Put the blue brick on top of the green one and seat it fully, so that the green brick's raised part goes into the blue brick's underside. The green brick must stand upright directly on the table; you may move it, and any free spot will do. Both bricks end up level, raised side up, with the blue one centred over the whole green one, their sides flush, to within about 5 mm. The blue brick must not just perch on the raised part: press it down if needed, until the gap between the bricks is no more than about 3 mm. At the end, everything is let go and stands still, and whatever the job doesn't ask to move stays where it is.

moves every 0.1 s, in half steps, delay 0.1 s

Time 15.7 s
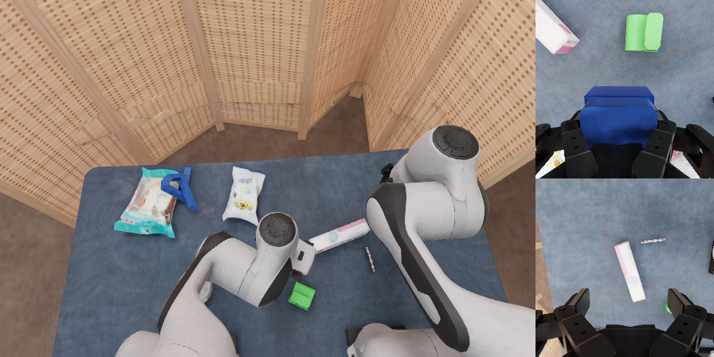C566 R572699320498600504505504400085e582619199 L506738291499600500461499408061e453614205

L554498452
L554500450
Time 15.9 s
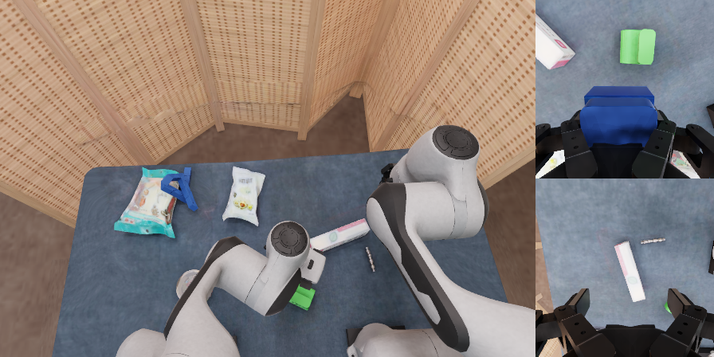C566 R572699320498600504505504400085e582619199 L512738286499600500461499408061e453614204

L554504450500502498490
L554508452
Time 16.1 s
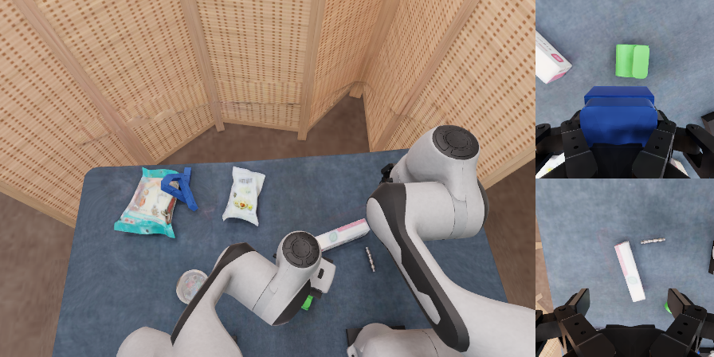C566 R572699320498600504505504400085e582619199 L517739281499600500460499408061e452614203

L545530463
L534552473
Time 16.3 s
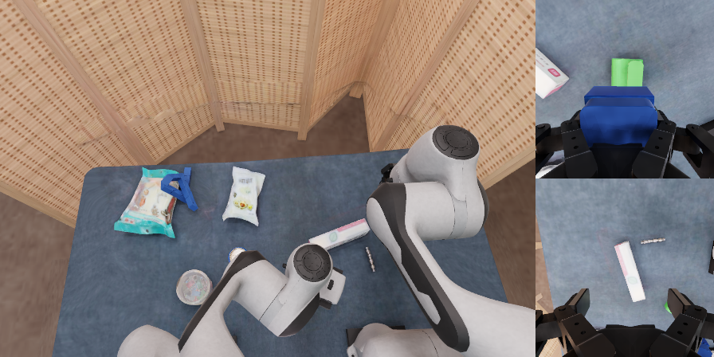C566 R572699320498600504505504400085e582619199 L522740276499600500460500408061e453614204

L528558478498502500490
L519534487
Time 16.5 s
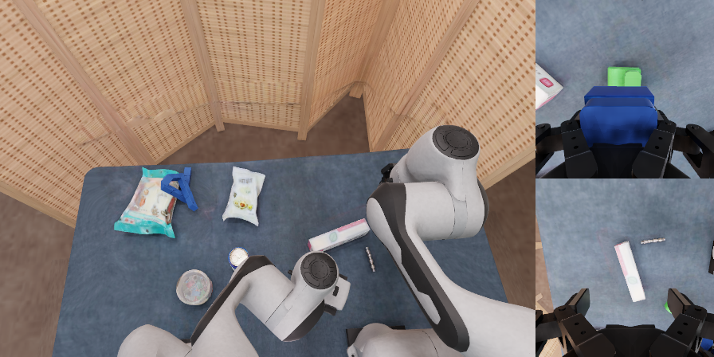C566 R572699320498600504505504400085e582619199 L524746274499600500459499409061e456613209

L510524497
L504526502
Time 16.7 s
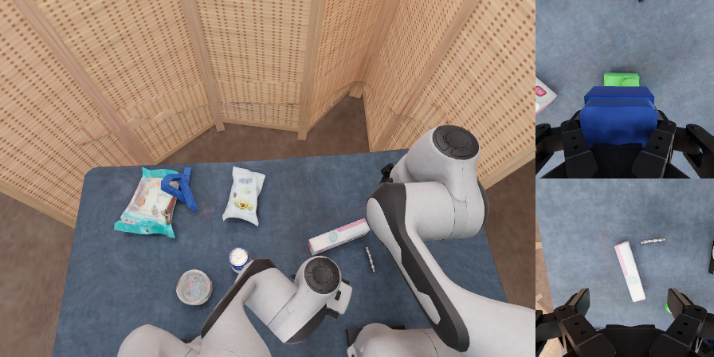C566 R572699320498600504505504400085e582619199 L526749273499600500459499409061e460612213

L502536500
L504530500
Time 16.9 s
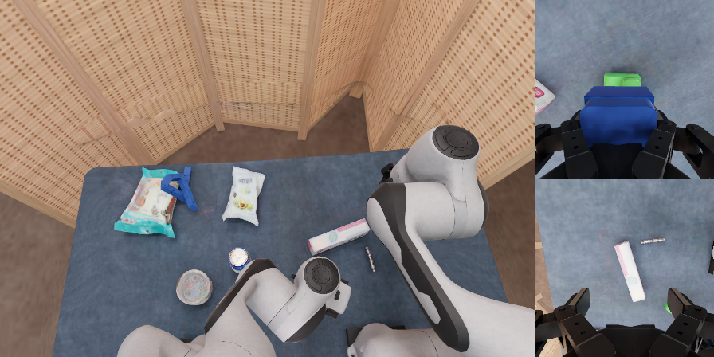C566 R572699320498600504505504400085e582619199 L526752273499600499459499409061e461612215

L504518500
L502514498
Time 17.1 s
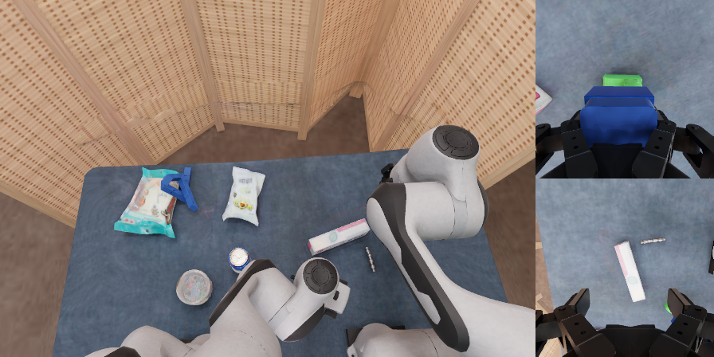C566 R572699320498600504505504400085e582619199 L526755273499600499459499409061e463611219

L502516500
L502516500
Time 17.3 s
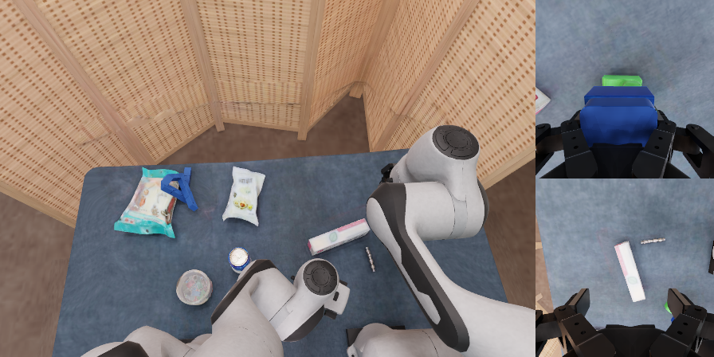C566 R572699320498600504505504400085e582619199 L526756273499600500459499409061e465611220

L504516500
L504514500
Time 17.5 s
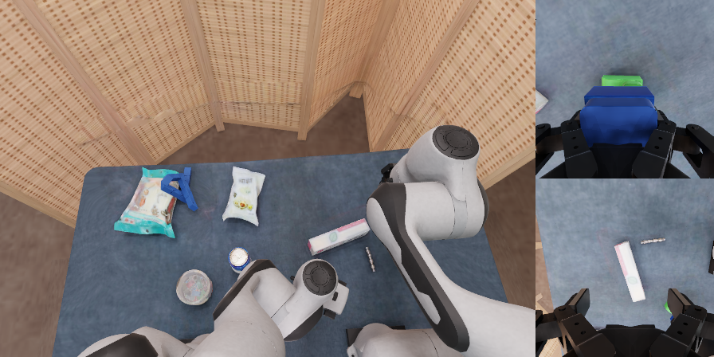C566 R572699320498600504505504400085e582619199 L526758273499600499459499409061e466611222

L504508500
hold
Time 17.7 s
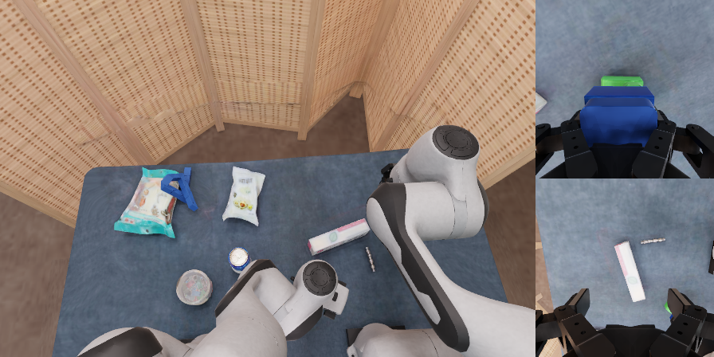C566 R572699320498600504505504400085e582619199 L526759273499600500459499409061e467611224

hold
hold
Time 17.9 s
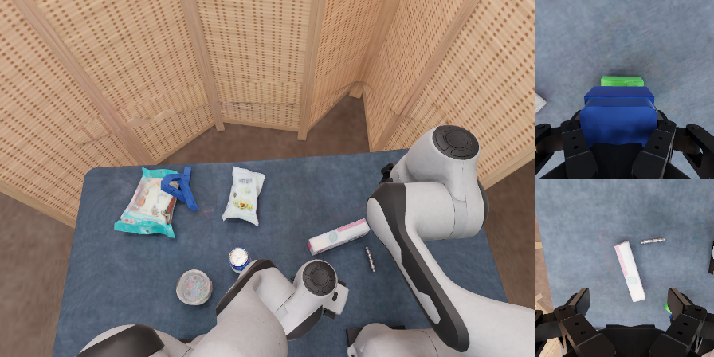C566 R572699320498600504505504400085e582619199 L526760273499600500459499409061e467611224

hold
hold
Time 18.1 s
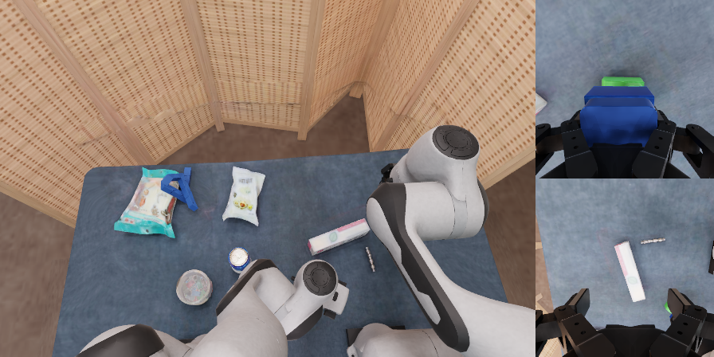C566 R572699320498600504505504400085e582619199 L526759273499600500459499409061e467611224

hold
L498504498500504500490
L496510496500506500490
L496516496
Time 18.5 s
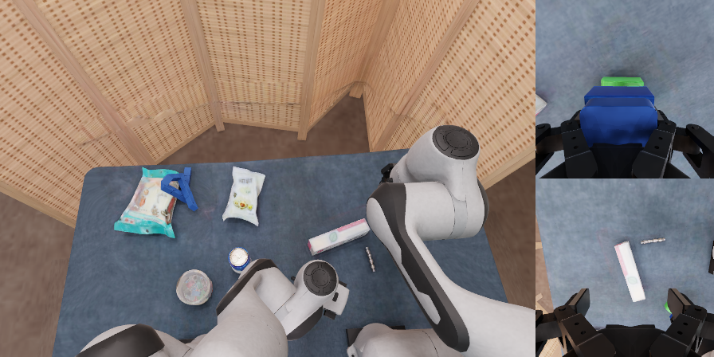C566 R572699320498600504505504400085e582619199 L526760272499600499457499409061e467611225

L500516498
L500510502
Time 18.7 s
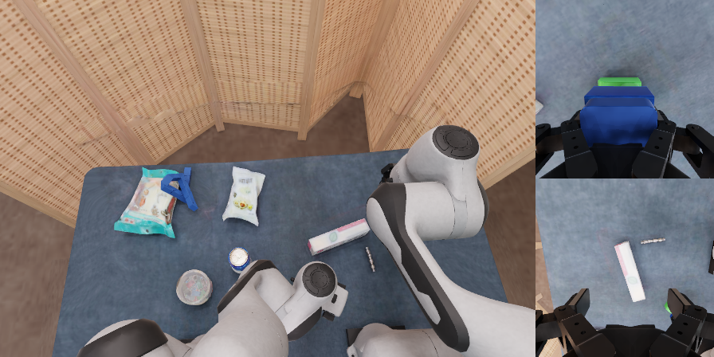C566 R572699320498600504505504400085e582619199 L526761272499600499457499410061e468611226

L500508502
L500512502
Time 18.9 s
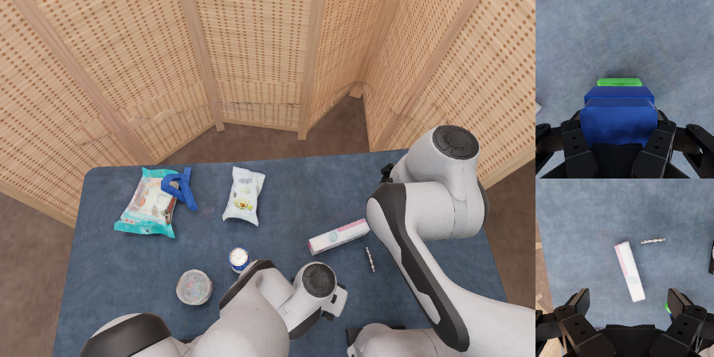C566 R572699320498600504505504400085e582619199 L526762272499600499457499410061e469611228

L502512500
L500512502
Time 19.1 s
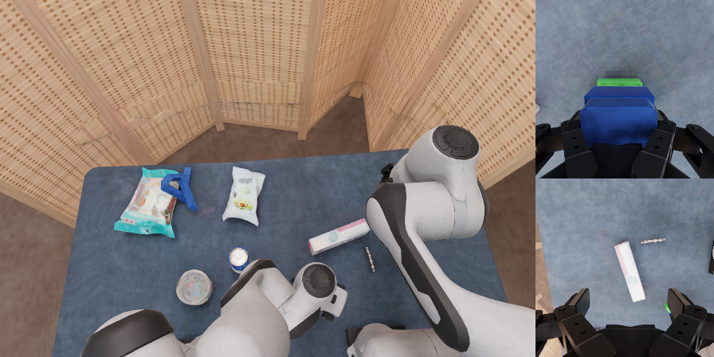C566 R572699320498600504505504400085e582619199 L526763272499600499457499410061e469612229

L500510502
L500508502
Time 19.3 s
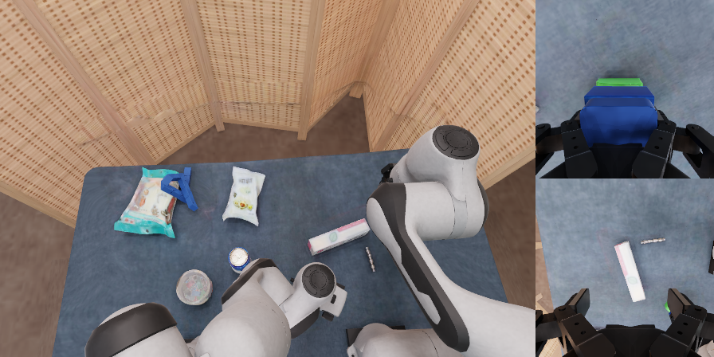C566 R572699320498600504505504400085e582619199 L526764272499600499457499410061e470612231

L500512502
L500512502
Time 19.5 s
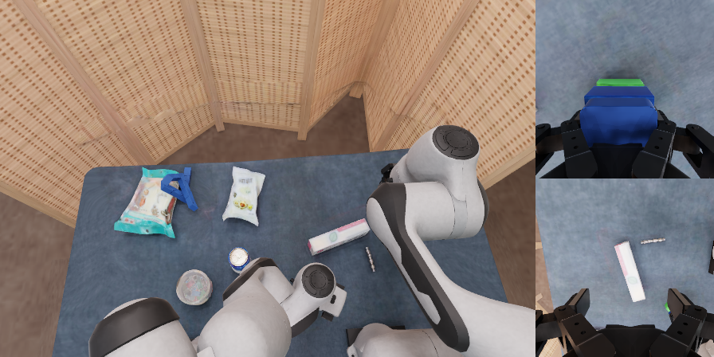C566 R572699320498600504505504400085e582619199 L526765272499600499457499410061e471612233

L502510500
L502508500
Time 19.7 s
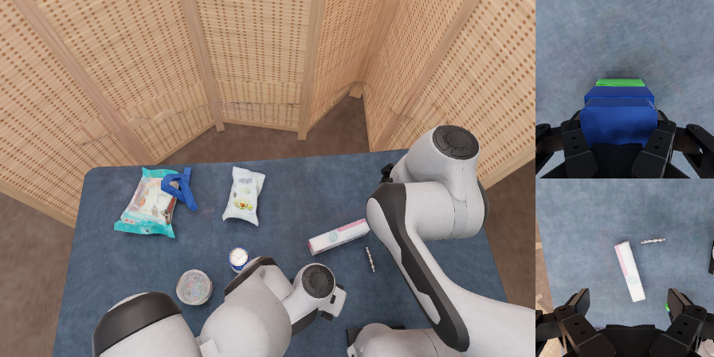C566 R572699320498600504505504400085e582619199 L526767272499600499457499410061e471612234

L502508502
L500512500
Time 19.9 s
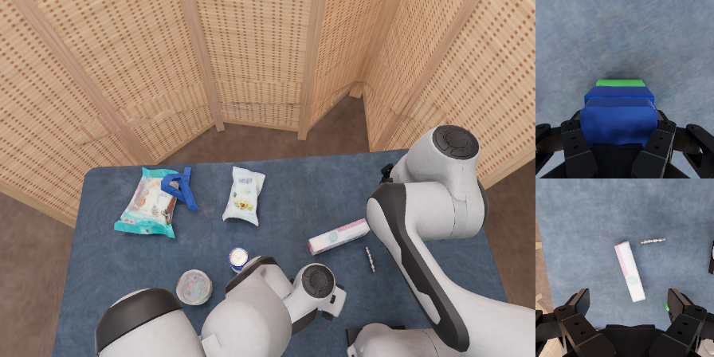C566 R572699320498600504505504400085e582619199 L526767272499600500457499410061e472612236

L500512502
L500506502
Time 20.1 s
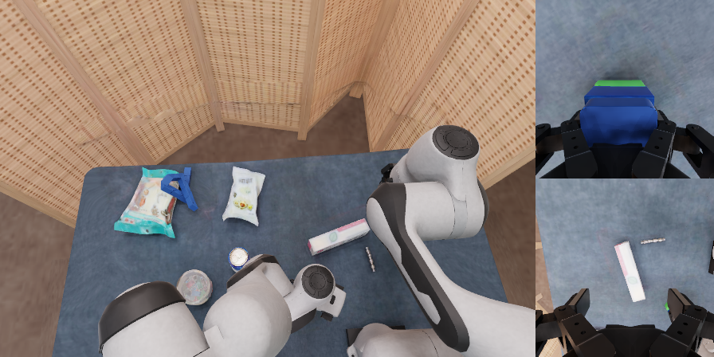C566 R572699320498600504505504400085e582619199 L526768272499600499457499410061e472613237

L500500500
hold
